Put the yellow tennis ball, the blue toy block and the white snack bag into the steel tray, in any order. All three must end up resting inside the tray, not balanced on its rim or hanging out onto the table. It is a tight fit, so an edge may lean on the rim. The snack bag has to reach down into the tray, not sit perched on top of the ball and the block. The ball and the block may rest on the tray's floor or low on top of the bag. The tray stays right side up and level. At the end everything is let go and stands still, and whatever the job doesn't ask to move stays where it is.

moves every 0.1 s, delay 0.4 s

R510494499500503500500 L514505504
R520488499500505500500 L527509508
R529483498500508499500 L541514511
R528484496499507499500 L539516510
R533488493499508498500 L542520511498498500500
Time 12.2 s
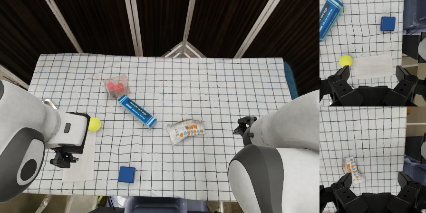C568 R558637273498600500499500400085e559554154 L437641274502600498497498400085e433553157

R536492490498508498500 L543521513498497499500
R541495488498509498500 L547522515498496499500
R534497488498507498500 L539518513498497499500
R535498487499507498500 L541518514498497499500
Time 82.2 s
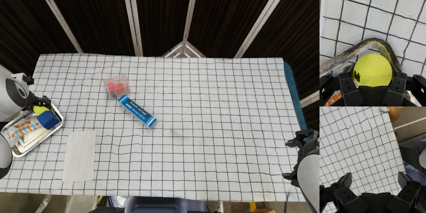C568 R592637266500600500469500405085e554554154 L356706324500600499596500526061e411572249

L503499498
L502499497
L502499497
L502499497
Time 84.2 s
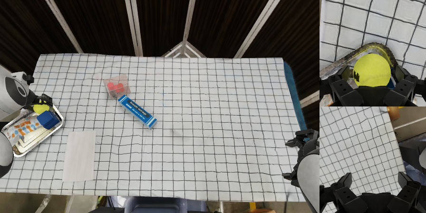C568 R592637266500600500469500405085e554554154 L355705326500600500597500525084e410573249

hold
L499478501
L498455501
L499435501
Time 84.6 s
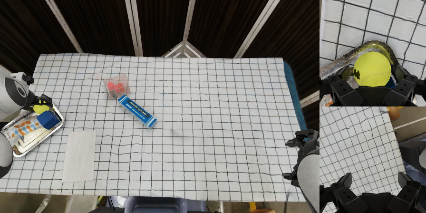C568 R592637266500600500469500405085e554554154 L355705325500600499597500525084e410572249

L501422498
L501418496
L501420495
L501446495
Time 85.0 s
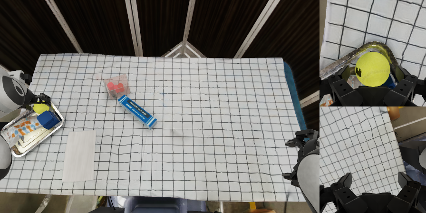C568 R592637266500600500469500405085e554554154 L355700326500600501597500525084e412570247

L499471496497499500500
L498493498497499501500
L497505499496499501500
L497507499496499501500
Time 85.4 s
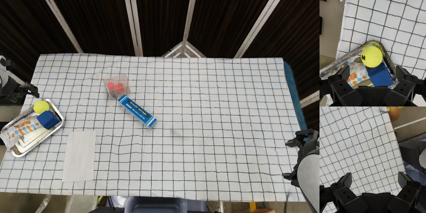C568 R592637266500600500469500405085e554554154 L355676326500600502597499525084e415561237

L496506500497499501500
L496505502497499501500
L496503503
L497501504
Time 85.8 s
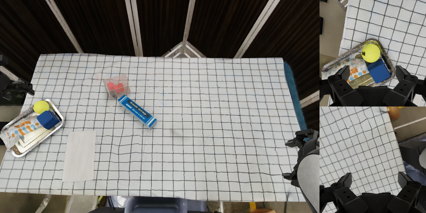C568 R592637266500600500469500405085e554554154 L356670325501600502597499525084e416558234

L497499505
L498498505
L498499503
hold
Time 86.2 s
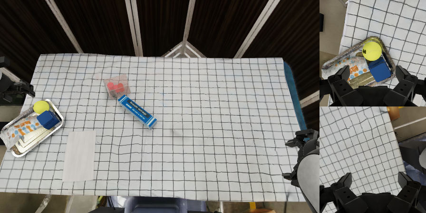C568 R592637266500600500469500405085e554554154 L356672324500600500597500526084e416559234

hold
hold
hold
hold
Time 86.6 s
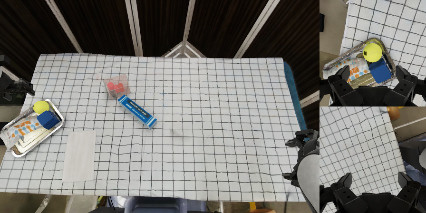C568 R592637266500600500469500405085e554554154 L355672326500600499597500526084e416560236

hold
hold
hold
hold
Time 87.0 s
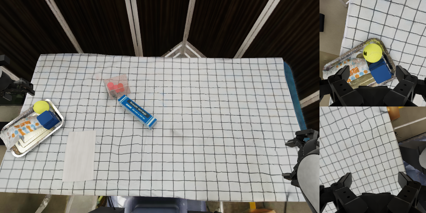C568 R592637266500600500469500405085e554554154 L355672326500600499597500526084e416560236

hold
hold
hold
hold
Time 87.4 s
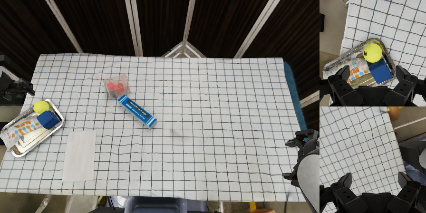C568 R592637266500600500469500405085e554554154 L355672326500600499597500526084e416560236

hold
hold
hold
hold
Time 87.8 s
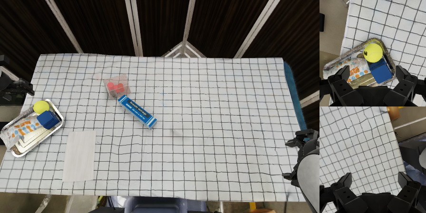C568 R592637266500600500469500405085e554554154 L355672326500600499597500526084e416560236

done
